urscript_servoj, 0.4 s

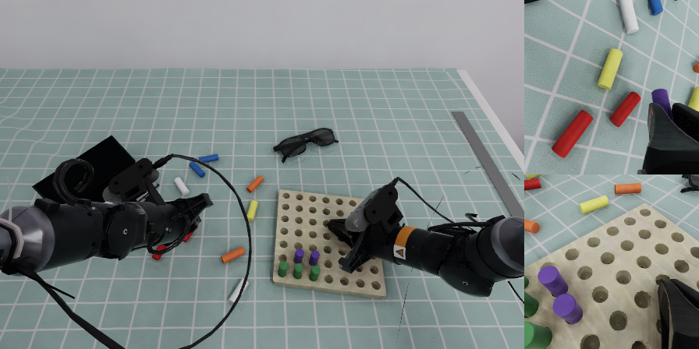R joints 16 109 -28 -37 -46 10, 331 -113 25, 58 60 -55, 72 -70 -1, 0. L joints -29 92 -38 -15 1 -35, 330 141 56, 55 -27 -79, 27 -84 47, 11. Camera 25 32 554, 63 -2 -78, -2 -100 2
servoj([0.2725, 1.8958, -0.4884, -0.6399, -0.8093, 0.1727]) # right
rq_move(255) # right
servoj([-0.5034, 1.5972, -0.6618, -0.2556, 0.0138, -0.6159]) # left
rq_move(226) # left

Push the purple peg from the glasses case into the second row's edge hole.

servoj([0.2759, 1.8929, -0.4941, -0.6527, -0.7766, 0.1882]) # right
servoj([-0.5671, 1.6059, -0.8272, -0.3872, 0.2880, -0.8640]) # left
rq_move(255) # left
